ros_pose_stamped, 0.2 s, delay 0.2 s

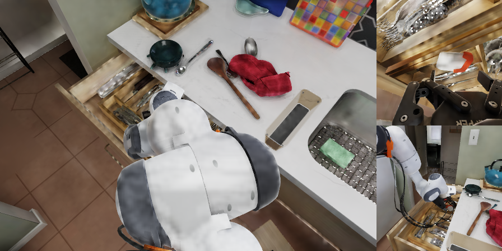R 687 -182 112, 48 -11 -87, 22 97 0, 88. Camera 167 -13 952, 43 -24 -87, -51 -86 -2
pose: {position: {x: 0.6866, y: -0.1817, z: 0.1124}, orientation: {x: 0.109, y: 0.960, z: -0.029, w: 0.256}}
gripper: {position: 0.0876}

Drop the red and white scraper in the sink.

pose: {position: {x: 0.6957, y: -0.1842, z: 0.0972}, orientation: {x: 0.109, y: 0.960, z: -0.029, w: 0.255}}
